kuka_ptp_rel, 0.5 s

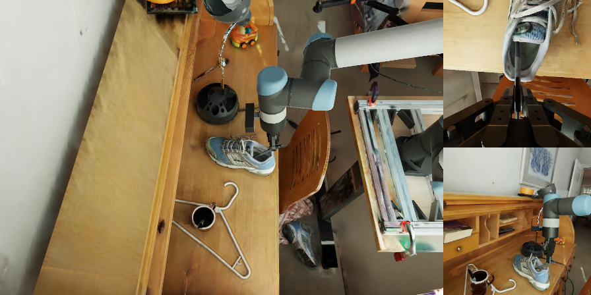R joints -191 -71 100 -108 -84 -12, 549 57 151, -17 14 -97, 0 -99 -14, 8. Camera 690 519 1049, 3 -44 -90, -100 -7 1

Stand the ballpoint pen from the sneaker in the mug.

PTP_REL {A1 -0.02, A2 -2.33, A3 -1.22, A4 3.63, A5 -0.64, A6 -0.42}
GRIP(0.2)
